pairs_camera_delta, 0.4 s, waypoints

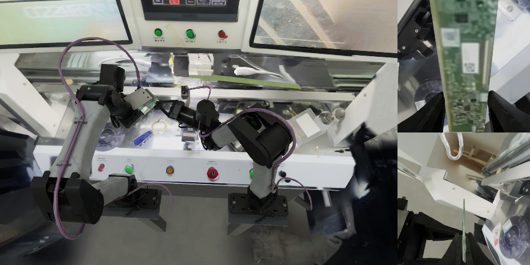R -136 -99 793, -91 -39 14, 10 12 99, 3. L -222 -59 786, 10 11 99, 68 72 -15, 38. Camera 857, -1 -49 -87

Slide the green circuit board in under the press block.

R: position x=+1 y=-1 z=-4 rotation rx=+0.5 ry=-0.4 rz=+0.2 grip=-3 | L: position x=+0 y=+0 z=+0 rotation rx=+0.0 ry=+0.0 rz=-0.1 grip=+19
